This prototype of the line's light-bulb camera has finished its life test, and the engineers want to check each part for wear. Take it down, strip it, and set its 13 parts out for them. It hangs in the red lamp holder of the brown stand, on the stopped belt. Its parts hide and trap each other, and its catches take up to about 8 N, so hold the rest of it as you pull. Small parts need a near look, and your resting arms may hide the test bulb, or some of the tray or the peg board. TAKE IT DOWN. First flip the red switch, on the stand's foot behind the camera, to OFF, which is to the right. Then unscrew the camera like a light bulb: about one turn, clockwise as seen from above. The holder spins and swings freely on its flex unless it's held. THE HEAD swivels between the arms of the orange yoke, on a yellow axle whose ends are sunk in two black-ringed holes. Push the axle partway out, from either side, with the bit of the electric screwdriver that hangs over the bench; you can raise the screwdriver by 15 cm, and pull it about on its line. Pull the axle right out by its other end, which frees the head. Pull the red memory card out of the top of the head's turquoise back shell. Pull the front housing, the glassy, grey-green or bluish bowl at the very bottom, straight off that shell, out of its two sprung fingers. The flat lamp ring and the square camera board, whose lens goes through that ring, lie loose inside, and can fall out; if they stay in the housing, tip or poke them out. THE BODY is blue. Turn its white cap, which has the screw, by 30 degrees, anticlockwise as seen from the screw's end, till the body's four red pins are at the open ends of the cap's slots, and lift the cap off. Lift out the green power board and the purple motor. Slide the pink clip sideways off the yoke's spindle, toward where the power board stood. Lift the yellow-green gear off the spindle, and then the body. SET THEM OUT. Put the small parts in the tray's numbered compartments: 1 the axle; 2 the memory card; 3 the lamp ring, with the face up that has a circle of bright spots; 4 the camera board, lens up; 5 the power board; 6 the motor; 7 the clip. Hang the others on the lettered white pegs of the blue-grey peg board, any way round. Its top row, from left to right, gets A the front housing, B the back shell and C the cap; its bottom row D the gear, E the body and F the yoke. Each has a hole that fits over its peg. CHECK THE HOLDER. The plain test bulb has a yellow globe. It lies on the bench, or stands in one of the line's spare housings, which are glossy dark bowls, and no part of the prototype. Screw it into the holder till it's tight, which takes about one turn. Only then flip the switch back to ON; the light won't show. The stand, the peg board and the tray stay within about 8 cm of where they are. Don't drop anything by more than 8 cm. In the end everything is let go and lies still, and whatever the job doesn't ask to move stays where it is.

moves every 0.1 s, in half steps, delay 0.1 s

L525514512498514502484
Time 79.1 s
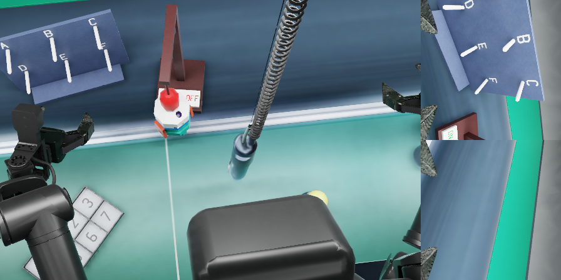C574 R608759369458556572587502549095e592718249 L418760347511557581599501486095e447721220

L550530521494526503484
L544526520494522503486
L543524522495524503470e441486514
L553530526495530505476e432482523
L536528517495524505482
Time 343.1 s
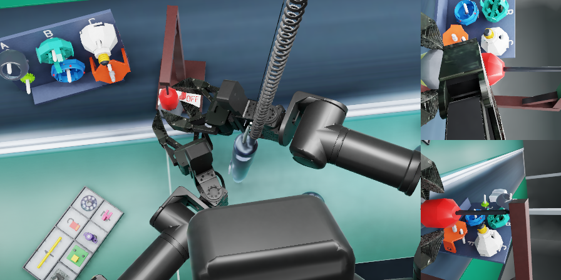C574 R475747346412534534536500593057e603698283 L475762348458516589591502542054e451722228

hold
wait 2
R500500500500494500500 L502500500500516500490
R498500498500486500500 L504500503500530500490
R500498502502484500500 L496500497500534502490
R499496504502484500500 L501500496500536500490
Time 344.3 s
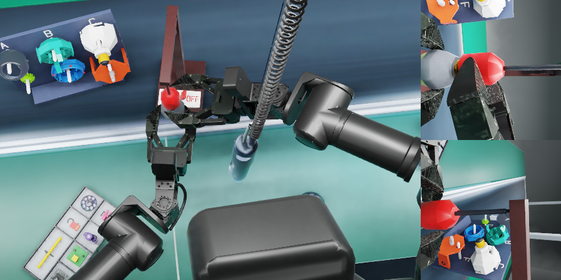C574 R475747345407534514515500599058e601696287 L478762349505516599600502494054e427715224

R498498502500484500500 L498500498500534500490
R498498502502486500500 L496500499500534502490
R498498502502484500500 L494500501500534502490
R498500500500484500500 L494500501502534500490
R497496504502484500500 L494500501502534500490
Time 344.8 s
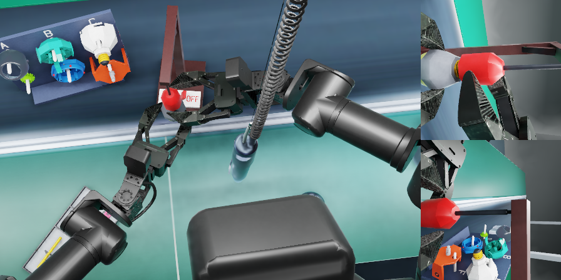C574 R475747345406534500500500600058e596695291 L480762348538516591592502461054e416709227

R496498501502484500500 L494500501500532502490
R495498503502484500500 L494500503500532502490
R496498501500484498500 L496500501500534500490e497496524
R497498504500484498500 L494500503500532500490e504500527
R498496502502484500500 L491498507500530500490
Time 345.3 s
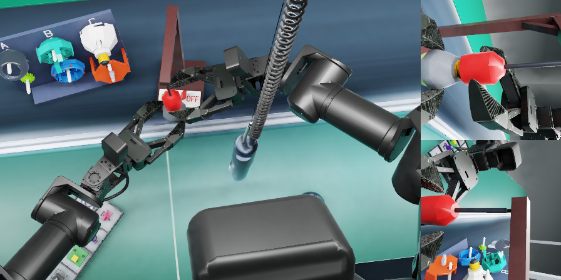C574 R475747344407534486485501599058e589693294 L481762346566516573574502432054e413706234

R498500502502484500500 L493496507502532500490
R496500501502484500500 L493496507502532500490
R494498503502484500500 L495498507500532500490
R496498501500484500500 L495498507500532500490
R496498501500484500500 L495496507500532500490
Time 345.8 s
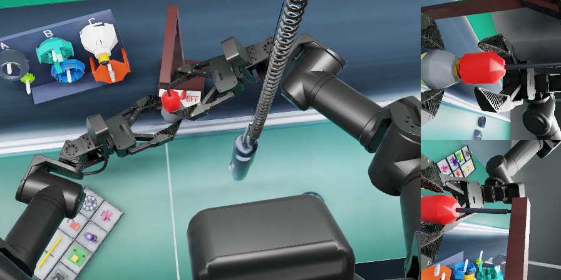C574 R475748344410534471470500595058e579692298 L482762345587516547548502412054e417706246

R495496503502492500493 L495496507500532500490
R491494505502500500493 L495496509502532500490
R498498502500500500494 L494496513502516500490
L495496520
L495498507
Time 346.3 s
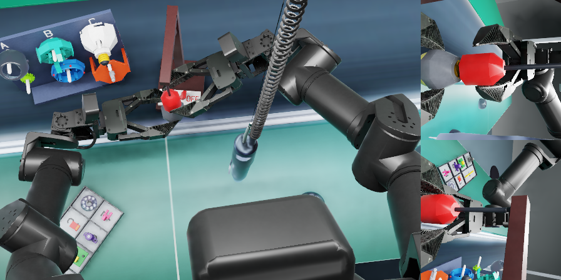C574 R475748344412534467465500594052e573691299 L482762345596517524524502403054e429706263

R498494502 L499498504
R498496502 L498496502
L498496502
hold
hold
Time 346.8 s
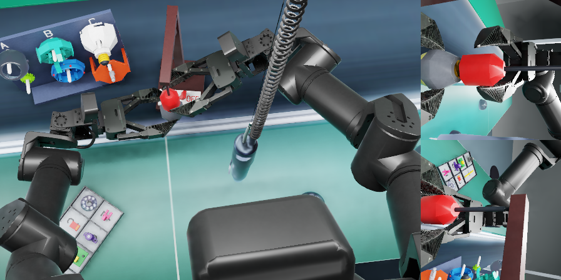C574 R475747344412534467465500594052e572691299 L481762345595517524524502403054e429705263

hold
R500500500500500500476
R500500500500500500476
R500500500500500500481
R500500502500500500488
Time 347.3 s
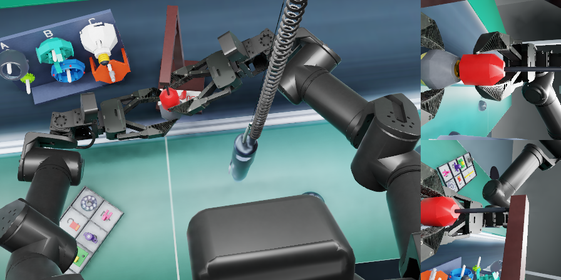C574 R475747344412534467465500594040e573691299 L481762346595517525525502403054e429706262

R500500502500500500488
R500500502500502500488
R500500502500508500490 L500498502500486498490
R500500502500514500490 L499498504500470498490
R503504492500512500490 L501504492498466500490
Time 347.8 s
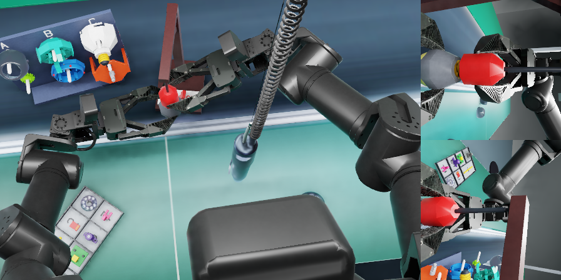C574 R474746345410534471469499595040e576691299 L481761348593516534534503406054e425706258

R503506490498512500490 L504506488498468500490
R503506490498512500490 L503504490500468500490
R503504492498514500490 L503504494500466500490
R503504492498514500490 L501504492498466500490
R503504492498514500490 L501504492498466500490
